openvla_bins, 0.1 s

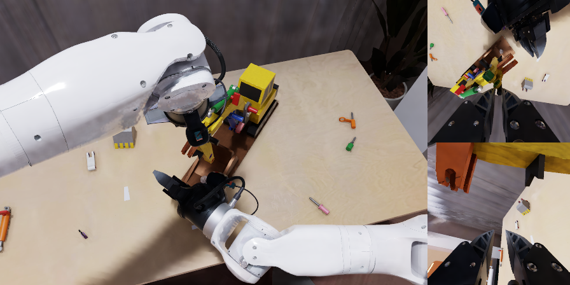R -116 77 713, -75 -49 43, 29 34 90, 21. L -50 -49 652, 0 21 98, -94 33 -7, 9. Camera 819, 0 -54 -84

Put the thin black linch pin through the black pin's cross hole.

128 128 128 128 128 128 65 128 128 129 128 128 128 0
